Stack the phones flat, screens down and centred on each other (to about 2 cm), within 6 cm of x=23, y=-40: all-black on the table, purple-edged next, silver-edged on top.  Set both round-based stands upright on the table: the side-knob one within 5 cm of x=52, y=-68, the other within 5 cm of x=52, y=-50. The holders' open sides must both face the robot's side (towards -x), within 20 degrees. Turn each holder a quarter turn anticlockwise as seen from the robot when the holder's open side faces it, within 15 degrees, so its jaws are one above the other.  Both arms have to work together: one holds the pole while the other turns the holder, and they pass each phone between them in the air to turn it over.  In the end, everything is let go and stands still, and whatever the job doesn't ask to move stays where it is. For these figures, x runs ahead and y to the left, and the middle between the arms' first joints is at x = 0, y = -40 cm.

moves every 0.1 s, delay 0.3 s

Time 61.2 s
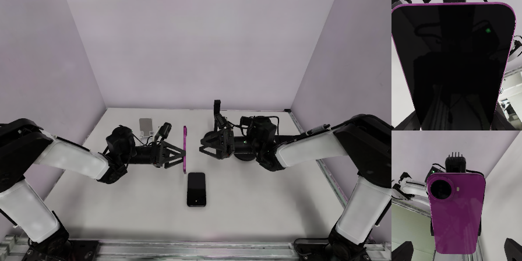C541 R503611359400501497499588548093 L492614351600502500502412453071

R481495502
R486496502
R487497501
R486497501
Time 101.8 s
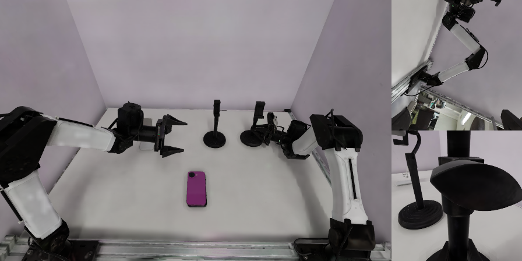C541 R568649426412500547547502588016 L491613372599514499513410542094

L496539496489502506500
L497536497490502506500
L497527496492501504500
L498514497496501502500
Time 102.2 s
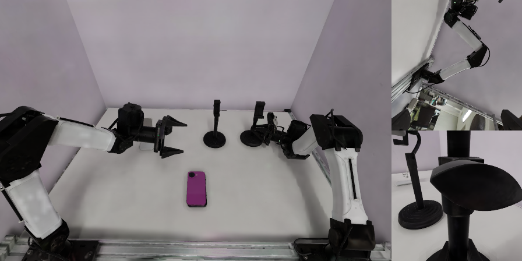C541 R568649426412500547547502588016 L491616371599515496515412544094

L499504498
hold
L500498501
L500498501
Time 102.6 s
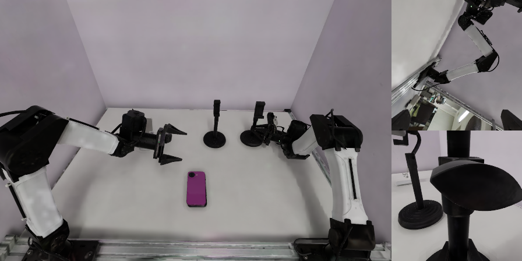C541 R568649426412500547547502588016 L490624370598519494519416551094

L501498501
L501498501
L501498501
L501498501
L501498501
L501498501
L501498501
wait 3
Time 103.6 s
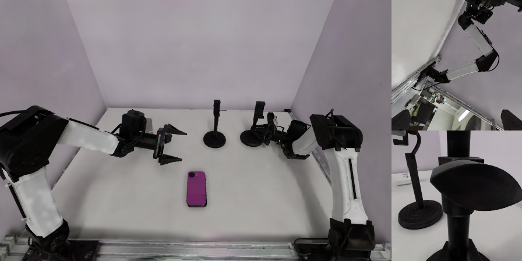C541 R568649426412500547547502588016 L490623370598519494519416550094

R500500500499500500540
R500500500499500500540
R500501499499500500540
R499503497499499500518
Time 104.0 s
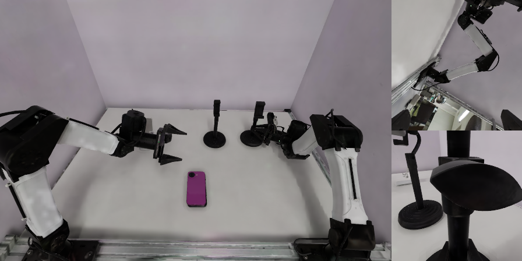C541 R569648427412500547547501588038 L490623370598519494519416550094

R499503497498499500513
R499503497498500500505
R499503498
R499503498
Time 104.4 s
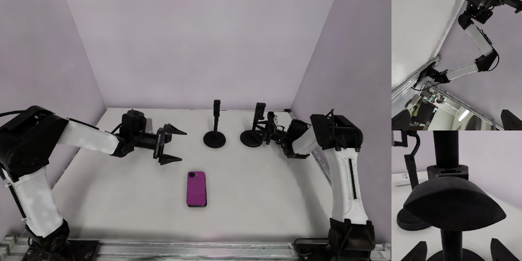C541 R569648427412500547547501588070 L490623370598519494519416550094

R499503498
R499503498
R499502498
hold
hold
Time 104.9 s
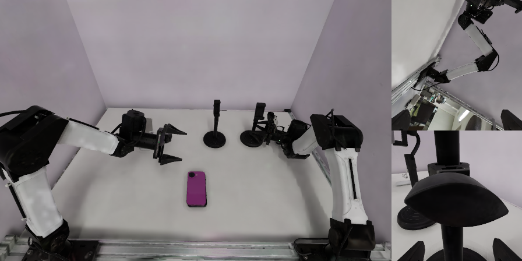C541 R569649427412501547547502588070 L490623370598519494519416550094

R502495498501501500500
R505492496501502500500
R510487493502505499500
R516477493503507499500
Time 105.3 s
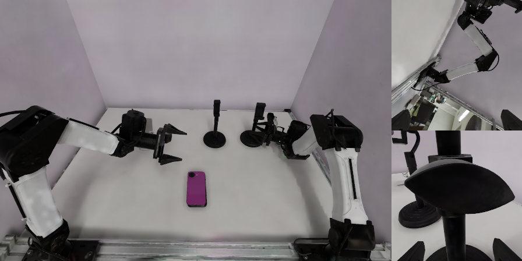C541 R569650426412501547547503588070 L490623370598519494519415550094

R523466491505511499500
R527461489506514499500
R529460485506516499500
R529460482506517499500
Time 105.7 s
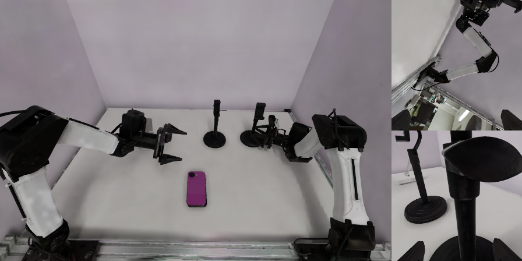C541 R571649422414503551551507586070 L490623370598518494519415550094

R526462485507516498500
R530466491503519499500
R533471497500522500500
R536479502494525501500
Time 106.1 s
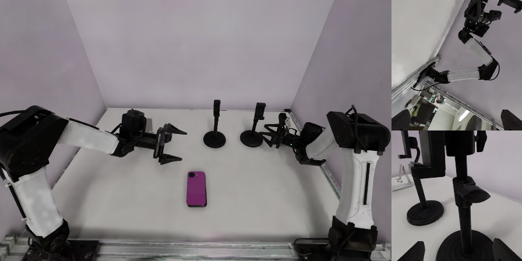C541 R579640415422505563563508578070 L490623370598519494519415550094

R537486504490526502500
R534491507488527504500
R531497507486527504500
R527502507485527505500
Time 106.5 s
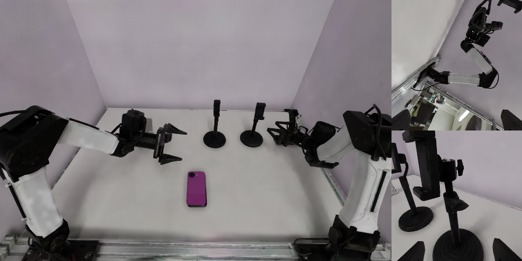C541 R587632413436507577577509563070 L490623370598519494519415550094

R523504506484527505500
R518506506484527506500
R511507506484526506500
R507510506484526506500
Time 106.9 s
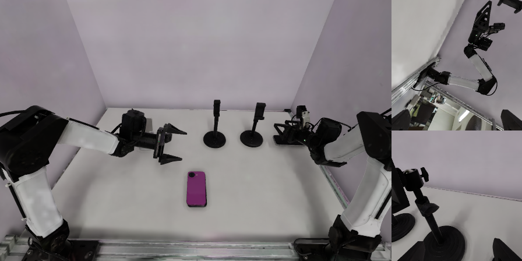C541 R596631415457516589590519540070 L490623370598519494519415550094

R507510506484527506500
R508508507485527506500
R508502509487528506500
R509498509489528505500
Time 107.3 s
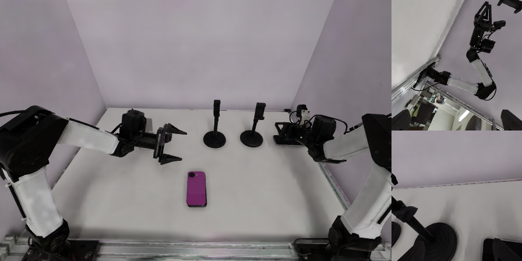C541 R597635415476531592595528515070 L490623370598519494519415550094

R509497508489528505500
R511497506488528505500
R513497505488528506500
R515497503487528506500
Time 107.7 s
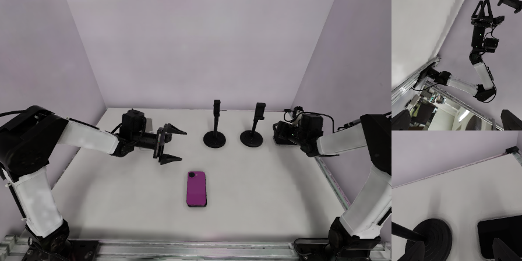C541 R597639416496545589594532488070 L490623370598519494519415550094

R516500500486527505500
R517503498485527505500
R518507496483526504500
R519513495482526504500
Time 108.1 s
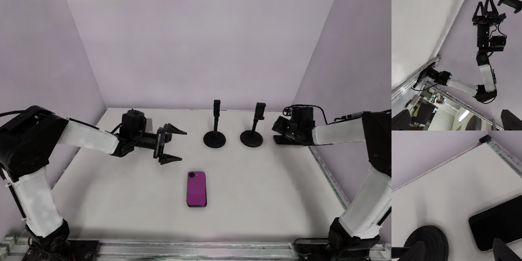C541 R601637418515558580585534459070 L490623370598519494519415550094

R519515493480526504500
R519514493480526503500
R519512492480527502500
R518512492481527501500
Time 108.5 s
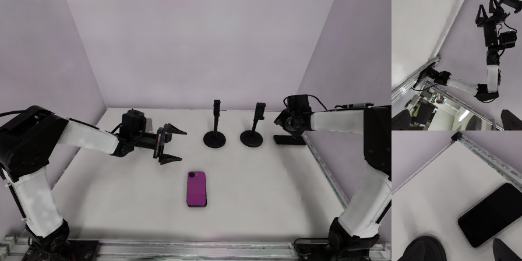C541 R605637418527568568573532439070 L490623370598519494519415550094

R517513491480527500500
R513514492480527500500
R511514492480527499500
R507514491480525498500
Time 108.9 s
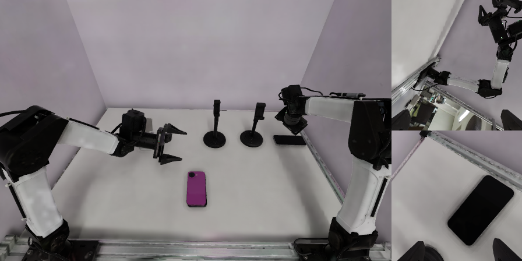C541 R608637420536579549556524420070 L490623370598519494519415550094

R506513489481524498500
R506511485484518497500
R505510484486514496500
R504508483487512495500
